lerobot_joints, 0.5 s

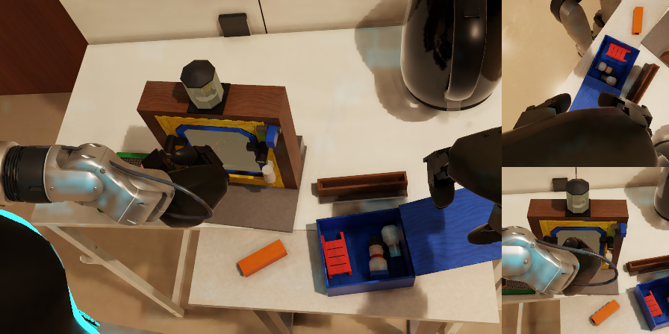R joints -36 -100 49 13 13 -40 16, 253 -267 187, -25 25 -93, 74 67 -2, 35, tips -30 62 127, -28 105 123, -56 44 54. L joints -82 50 -87 -22 63 -31 -40, 300 94 142, 75 57 -35, -2 -50 -86, 31, tips 7 67 131, 4 105 135, 43 41 59. Camera 22 -196 708, 44 27 -86, 21 -96 -20
{"right_j1.pos": -36.1, "right_j2.pos": -100.3, "right_j3.pos": 49.4, "right_j4.pos": 13.2, "right_j5.pos": 13.3, "right_j6.pos": -39.8, "right_j7.pos": 16.0, "right_grip.pos": 37, "right_thumb_x.pos": -30.5, "right_thumb_y.pos": 61.8, "right_thumb_z.pos": 127.4, "right_index_x.pos": -28.3, "right_index_y.pos": 105.0, "right_index_z.pos": 122.9, "right_middle_x.pos": -56.1, "right_middle_y.pos": 44.4, "right_middle_z.pos": 54.2, "left_j1.pos": -82.2, "left_j2.pos": 49.6, "left_j3.pos": -87.3, "left_j4.pos": -21.8, "left_j5.pos": 63.2, "left_j6.pos": -31.2, "left_j7.pos": -39.6, "left_grip.pos": 31, "left_thumb_x.pos": 7.1, "left_thumb_y.pos": 66.7, "left_thumb_z.pos": 131.0, "left_index_x.pos": 4.2, "left_index_y.pos": 105.2, "left_index_z.pos": 134.7, "left_middle_x.pos": 43.0, "left_middle_y.pos": 41.0, "left_middle_z.pos": 58.7}

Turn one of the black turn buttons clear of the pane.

{"right_j1.pos": -36.1, "right_j2.pos": -100.3, "right_j3.pos": 49.4, "right_j4.pos": 13.2, "right_j5.pos": 13.3, "right_j6.pos": -39.8, "right_j7.pos": 16.0, "right_grip.pos": 33, "right_thumb_x.pos": -30.5, "right_thumb_y.pos": 61.5, "right_thumb_z.pos": 127.4, "right_index_x.pos": -28.5, "right_index_y.pos": 105.7, "right_index_z.pos": 123.1, "right_middle_x.pos": -56.0, "right_middle_y.pos": 44.4, "right_middle_z.pos": 53.8, "left_j1.pos": -82.7, "left_j2.pos": 49.3, "left_j3.pos": -87.4, "left_j4.pos": -21.7, "left_j5.pos": 64.0, "left_j6.pos": -30.9, "left_j7.pos": -40.1, "left_grip.pos": 33, "left_thumb_x.pos": 7.1, "left_thumb_y.pos": 66.7, "left_thumb_z.pos": 131.0, "left_index_x.pos": 4.3, "left_index_y.pos": 105.7, "left_index_z.pos": 134.8, "left_middle_x.pos": 43.0, "left_middle_y.pos": 41.0, "left_middle_z.pos": 58.7}
